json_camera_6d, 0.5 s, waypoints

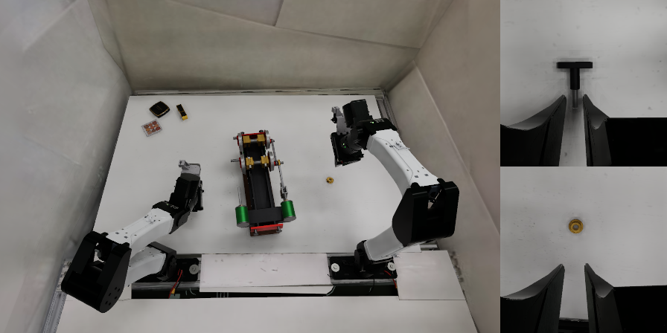R 298 -16 949, -6 16 99, 99 -15 9, 23. L -193 114 1011, 4 -24 97, 100 4 -3, 19. Camera 953, 0 -51 -86
{"right": {"position": [0.298, -0.016, 0.949], "rotation": [-0.160, -0.976, 0.147, 0.985, -0.149, 0.087], "gripper": 0.023}, "left": {"position": [-0.193, 0.114, 1.011], "rotation": [0.032, -0.970, -0.241, 0.999, 0.041, -0.032], "gripper": 0.019}}

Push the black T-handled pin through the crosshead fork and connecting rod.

{"right": {"position": [0.298, -0.016, 0.949], "rotation": [-0.160, -0.976, 0.147, 0.985, -0.148, 0.087], "gripper": 0.024}, "left": {"position": [-0.193, 0.116, 1.015], "rotation": [0.033, -0.963, -0.266, 0.999, 0.042, -0.031], "gripper": 0.019}}
